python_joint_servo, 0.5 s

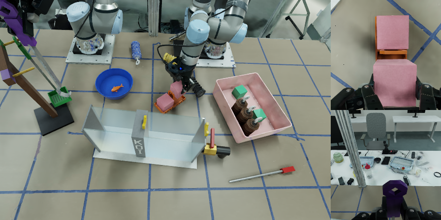R joints 88 -105 101 -144 -86 -3, 570 -242 563, 84 4 -55, 5 -100 1, 23. L joints -104 -87 -135 -41 85 -323, 349 127 97, 8 -10 -99, -78 -62 0, 57. Camera 874 6 796, -50 7 -87, 2 100 7
right.servo_j([1.531, -1.829, 1.760, -2.507, -1.501, -0.053])
right.gripper.move(0.023)
left.servo_j([-1.817, -1.527, -2.358, -0.712, 1.490, -5.632])
left.gripper.move(0.057)

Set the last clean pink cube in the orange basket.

right.gripper.move(0.000)
left.servo_j([-1.818, -1.570, -2.386, -0.640, 1.489, -5.633])
left.gripper.move(0.017)
